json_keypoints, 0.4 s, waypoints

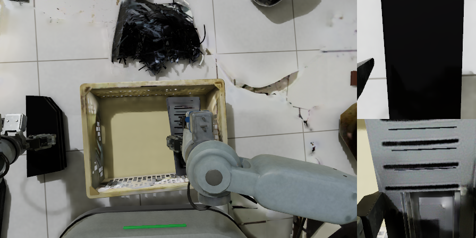R 268 -90 157, 15 2 -99, 6 -100 -1, 74. L 270 338 92, 15 0 -99, 3 -100 1, 100. Camera 293 14 886, 3 -11 -99, -1 -99 11
{"right": {"points": [249.7, -91.8, 275.5, 265.0, -42.9, 157.3, 270.4, -136.6, 156.4]}, "left": {"points": [252.0, 338.2, 210.9, 271.5, 278.2, 92.5, 267.5, 398.2, 91.9]}}

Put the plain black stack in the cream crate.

{"right": {"points": [248.1, -92.4, 186.5, 263.2, -52.5, 67.8, 267.6, -130.1, 67.7]}, "left": {"points": [251.0, 340.2, 149.6, 270.2, 281.9, 31.0, 265.5, 399.1, 30.6]}}
